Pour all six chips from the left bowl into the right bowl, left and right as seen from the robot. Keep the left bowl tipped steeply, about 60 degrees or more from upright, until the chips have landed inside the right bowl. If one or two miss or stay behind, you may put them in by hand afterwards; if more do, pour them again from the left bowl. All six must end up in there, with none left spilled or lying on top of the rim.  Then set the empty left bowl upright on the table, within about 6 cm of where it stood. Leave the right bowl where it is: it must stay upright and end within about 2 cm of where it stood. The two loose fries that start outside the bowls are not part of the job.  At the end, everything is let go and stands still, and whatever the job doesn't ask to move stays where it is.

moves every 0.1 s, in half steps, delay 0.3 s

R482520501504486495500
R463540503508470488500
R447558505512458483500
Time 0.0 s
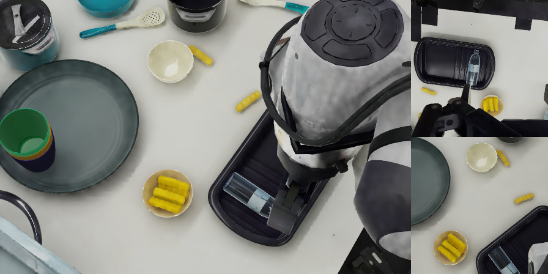C566 R527688315503600499457501410087e633579285

R432568505513450480500
R423570505512448477500
R421570506512448477500
R420566508512448479500
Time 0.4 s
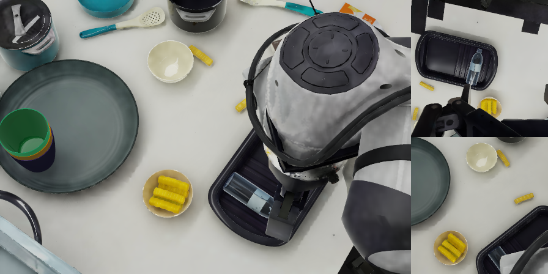C566 R525692315507600504468507405087e627578287

R422564509512448479500
R423562510512448479500
R426560509512448479500
R429560508512448479500
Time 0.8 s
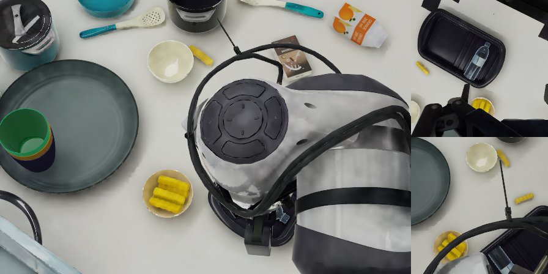C566 R517702316516598515494516401087e610577293

R431558507512448479500
R436556507512448477500
R439554508512448477500
R443550510513450475500
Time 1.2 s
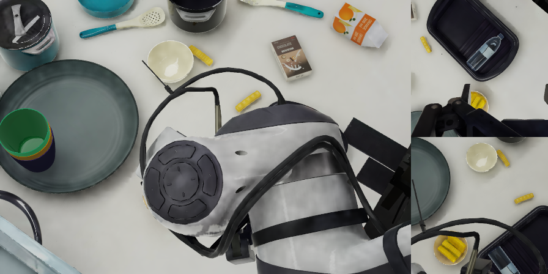C566 R509711317520594527521522405087e595579298

R445548511515450476500
R447544511515450476500
R449544512515450476500
R452542514518450475500
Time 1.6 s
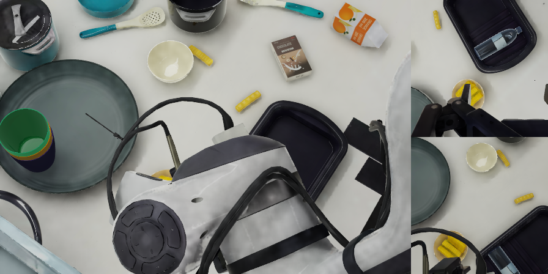C566 R503719317520590537547525415087e583584302

R452540514518450475500
R454540515517450477500
R456538515517450477500
R458536516519450478500
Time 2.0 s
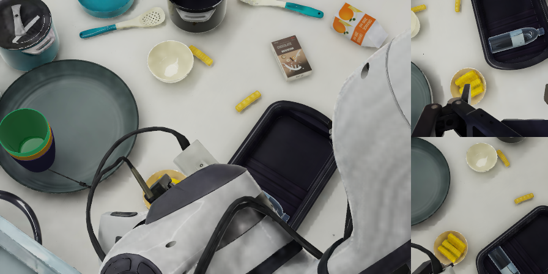C566 R497726318518585549569524432087e573589304

R460534517519450478500
R461534518519450478500
R463532519519450478500
R465530520519450478500
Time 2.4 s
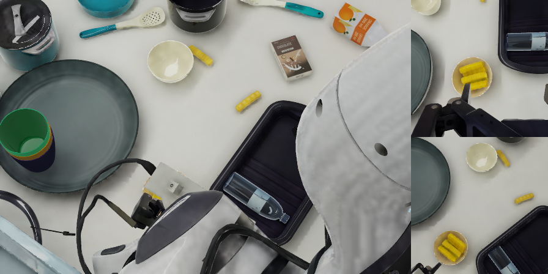C566 R493732319513580558586520453087e566594304

R466528518519450478500
R468526519519448478500
R470526517518450479500
R476518514515464485500
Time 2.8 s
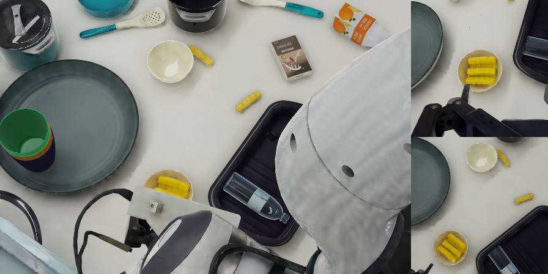C566 R490738321505575566597513478087e561598303

R482516512511474490500
R484514511508480492500
R484512512507482494500
R484514512507484494500
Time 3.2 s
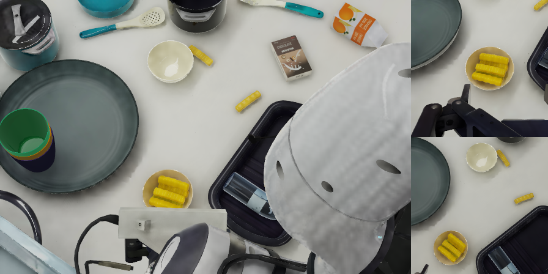C566 R488742322496570571600505500087e558601303

R484516511507484494500
R485518509505484493500
R486514507503488497500
R487508505503492499500
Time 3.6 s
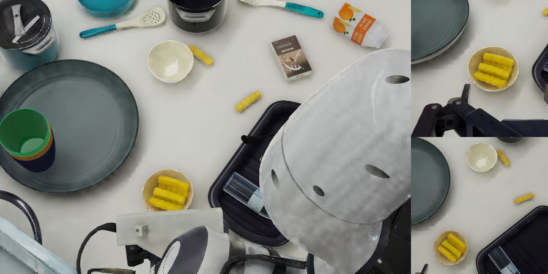C566 R487744324493568573600502508087e557602303

R486504502
R486502502
R486500502
R486500502
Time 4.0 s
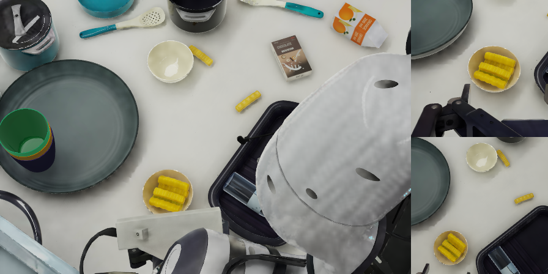C566 R487746324491567574599499512087e556603303

R487502501
R489502500
R492502499
R496504500
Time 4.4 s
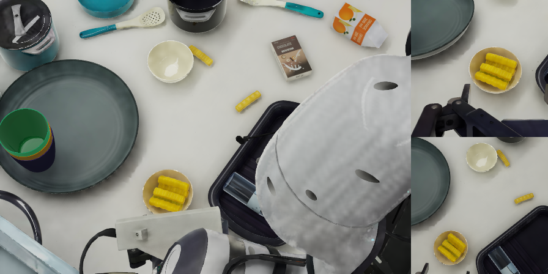C566 R486745325490566574599500513087e555603303

hold
hold
hold
hold
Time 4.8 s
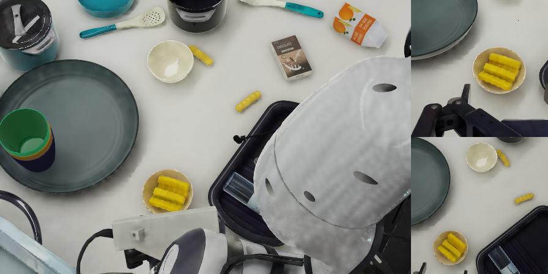C566 R485746325490567574599500514087e555604302

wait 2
R499518508
R495538515
R496554524
R493566530
R495552522
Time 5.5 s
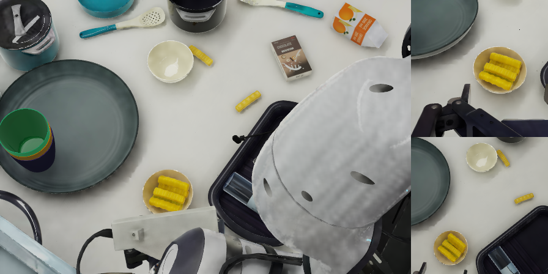C566 R485747325490567574599500514087e554605303

R492538527
R491522531
R491512535
R494506528498504504500
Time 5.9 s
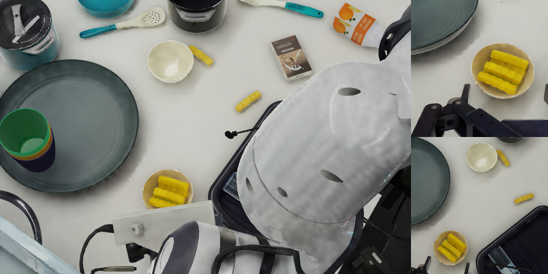C566 R485754329490566574599498516087e551609304

R496504524498504504500
R497504521
R497504521
R497504521
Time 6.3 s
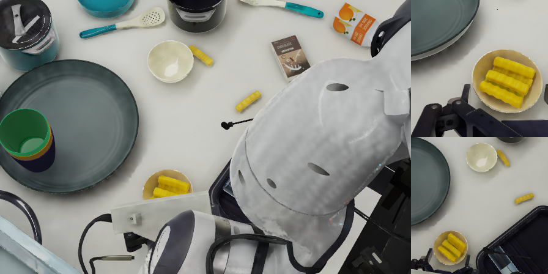C566 R483756334490566574599498515087e549611305

R497504521
R497504521
R498504519
R499504513
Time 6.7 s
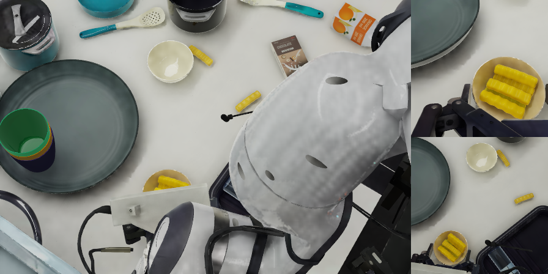C566 R483756337490566575599498515087e549611306

R501504507
R501504503
hold
hold
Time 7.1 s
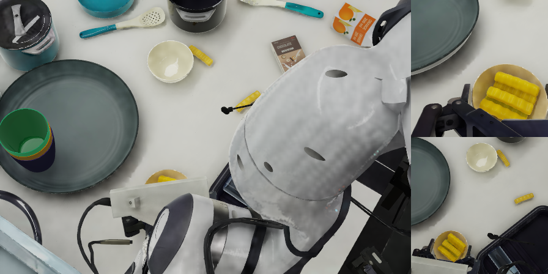C566 R482756339490566575599499515087e549612307

R501502503497502501460
R501502503497502501460
R500502500497502501460
R501502498497500501460
R502502496498500499460
